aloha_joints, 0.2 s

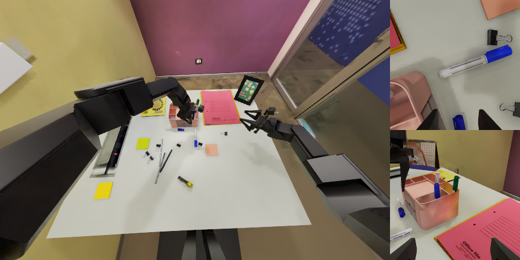R joints -15 33 14 -65 -16 56 -20, 568 -230 199, 57 82 -7, 82 -57 0, 60. L joints 62 -13 -82 46 27 -69 -25, 582 51 138, -17 -31 -93, -94 33 7, 32. Torso joints 20. Base. Camera 219 26 661, 50 1 -87, 0 -100 0
[1.076, -0.231, -1.439, 0.808, 0.479, -1.203, -0.432, 0.32, -0.257, 0.584, 0.241, -1.137, -0.283, 0.975, -0.350, 0.60, 0.020, 0.000, 0.000, 0.000]

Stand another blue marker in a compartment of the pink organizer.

[1.110, -0.206, -1.520, 0.927, 0.312, -1.255, -0.411, 0.33, -0.257, 0.584, 0.241, -1.137, -0.283, 0.975, -0.350, 0.60, 0.020, 0.000, 0.000, 0.000]
